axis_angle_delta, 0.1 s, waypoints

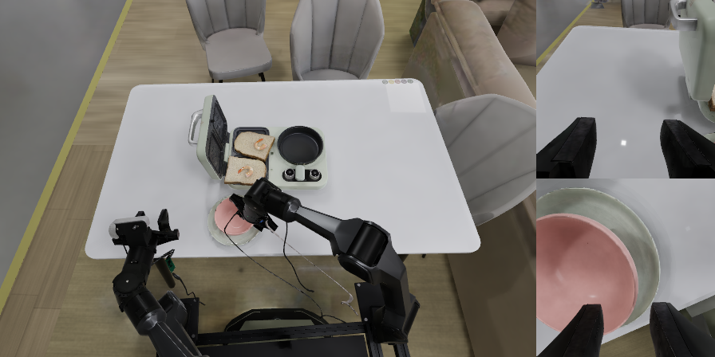R 259 86 110, 12 17 -98, -56 -81 -21, 30. L 226 334 218, 92 9 -37, 10 -100 -2, 43. Camera -84 15 957, 50 2 -87, 1 -100 -2

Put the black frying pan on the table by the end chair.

right position: 2.0 -2.2 0.1; rotation: -0.41 -0.66 0.63 6.1; gripper: 3.0
left position: 0.0 -0.1 0.0; rotation: -0.97 -0.11 -0.21 0.4; gripper: 4.2
